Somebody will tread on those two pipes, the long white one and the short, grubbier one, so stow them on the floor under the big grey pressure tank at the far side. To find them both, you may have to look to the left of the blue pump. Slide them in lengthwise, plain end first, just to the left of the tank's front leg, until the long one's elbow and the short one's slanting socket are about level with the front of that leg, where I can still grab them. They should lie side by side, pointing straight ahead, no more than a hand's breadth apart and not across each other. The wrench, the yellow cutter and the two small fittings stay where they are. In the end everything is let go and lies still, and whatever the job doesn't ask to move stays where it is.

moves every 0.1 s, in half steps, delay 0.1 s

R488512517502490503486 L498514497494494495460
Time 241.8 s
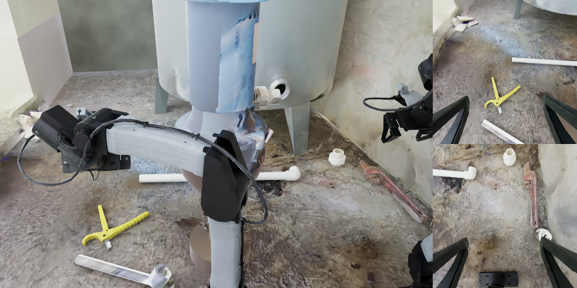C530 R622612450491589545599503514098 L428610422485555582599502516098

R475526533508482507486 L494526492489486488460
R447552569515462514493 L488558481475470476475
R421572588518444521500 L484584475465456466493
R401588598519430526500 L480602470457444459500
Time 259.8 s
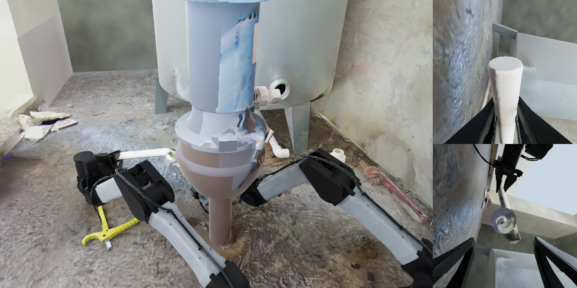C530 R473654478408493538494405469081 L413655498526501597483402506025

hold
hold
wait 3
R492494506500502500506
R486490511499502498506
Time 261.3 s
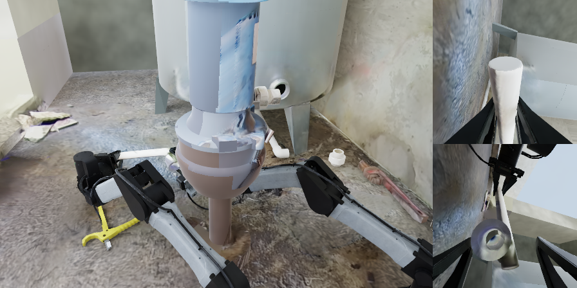C530 R461650483407497537491405470087 L413655498526501597483402506025

R484518512
R487516510
R493512508
R496510505
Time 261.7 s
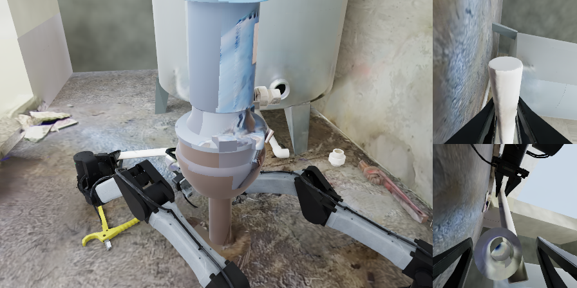C530 R458652485407497537491405470087 L413655498526501597483402506025

R499510506
R501510504
R501510504
R501512504
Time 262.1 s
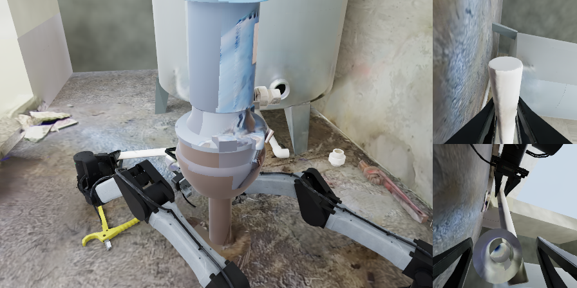C530 R458652485407497537491405470087 L413655498526501597483402506025

R500512503
R498512501
R500510500
hold
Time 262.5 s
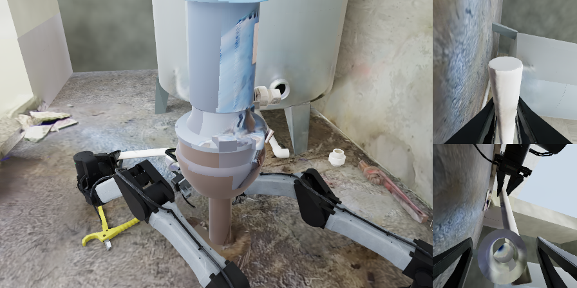C530 R458653485408498539489405470087 L413655498526501597483402506025

hold
hold
hold
R500498500500500500460
R500498500500500500460
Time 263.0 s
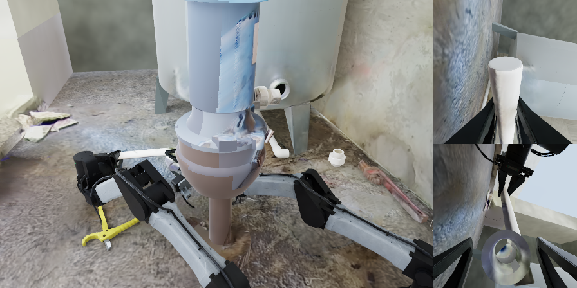C530 R458653485408498539489405470077 L413655498526501597483402506025

R500498500500500500460
R500498500500500500460
R501498502500500500460
R501498502500500500460
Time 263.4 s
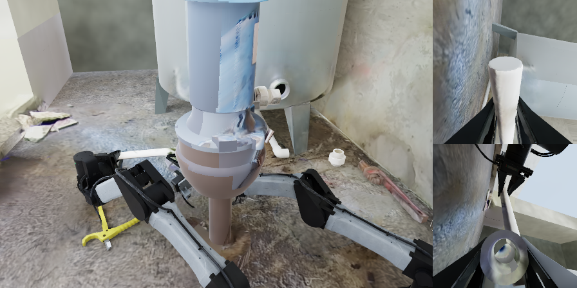C530 R457653485408498539489405470043 L413655498526501597483402506025

R501498502500500500460
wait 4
L500500500499500498540
L500500500499500498540
L500502500500500500540
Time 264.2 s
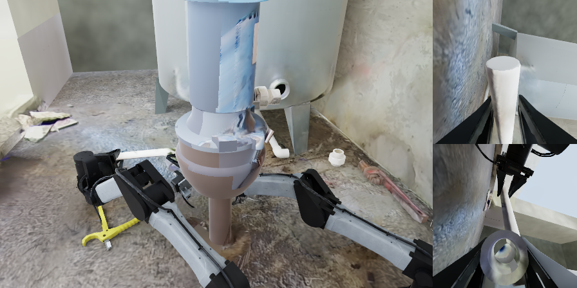C530 R457654485408499539489405470043 L413654498525501597483402506049

R500494500 L500506500498500501527
R500494500 L498512501498500501521
R500494500 L498512501498500501507
R500494500 L498510501
